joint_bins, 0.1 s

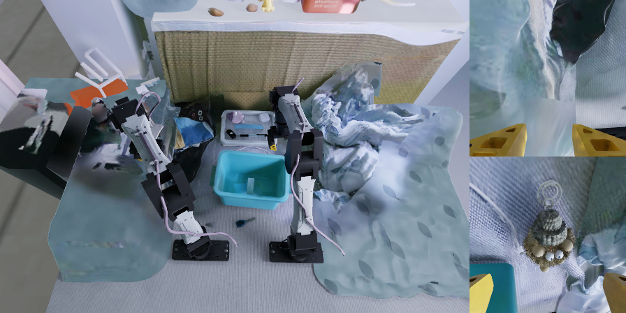R joints 8 132 121 -94 11 6, 390 -146 109, -21 -22 -95, 9 -98 20, 80. L joints 33 98 100 -92 1 39, 255 332 219, 1 0 -100, -10 -100 0, 32. Camera -188 47 994, 51 1 -86, 2 -100 0

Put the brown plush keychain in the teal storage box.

127 133 128 125 129 127 216 128 128 128 128 128 128 89
